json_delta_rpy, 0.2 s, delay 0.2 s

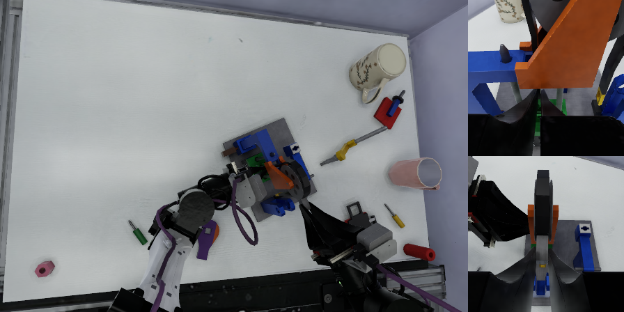R 255 -58 225, 90 38 -22, 40 -92 1, 12. L 338 -9 132, 38 -92 7, -92 -38 -3, 4. Camera 297 199 700, 12 -23 -97, -2 -97 23

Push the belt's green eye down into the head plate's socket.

{"right": {"position": {"x": -0.3, "y": -0.5, "z": -0.5}, "grip": 0.00}, "left": {"position": {"x": -0.2, "y": -0.2, "z": 4.4}, "rotation": {"roll": 0.0, "pitch": -0.2, "yaw": 0.0}, "grip": 0.00}}
